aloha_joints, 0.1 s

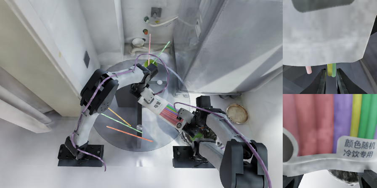R joints -3 63 20 -42 -7 -56, 142 -266 22, 9 11 -99, 81 -59 1, 70. L joints -42 130 96 -57 -6 84, 326 9 23, 6 9 -99, -81 59 0, 13. Camera -97 2 859, 45 -1 -89, 1 -100 2
[-0.734, 2.271, 1.676, -0.987, -0.107, 1.465, 0.14, -0.046, 1.102, 0.347, -0.726, -0.119, -0.984, 0.79]

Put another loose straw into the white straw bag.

[-0.706, 2.242, 1.684, -1.018, -0.110, 1.510, 0.17, -0.046, 1.102, 0.347, -0.726, -0.119, -0.984, 0.78]
